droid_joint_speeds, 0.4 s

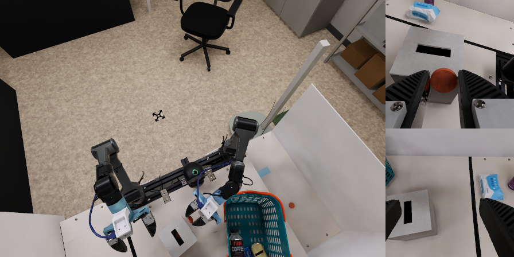R joints 1 41 -68 1 70 0, 210 -274 491, 78 4 -62, 4 -100 -1, 93. L joints -38 82 -53 -72 38 81, 223 -66 354, 14 -85 -51, -95 -26 16, 32. Camera 247 -72 1352, -38 18 -91, 43 90 0

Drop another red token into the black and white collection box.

[0.00, 0.00, 0.00, 0.00, 0.00, 0.00, 0.00, -0.06, 0.44, -0.25, -0.37, -0.04, 0.64, 0.73]
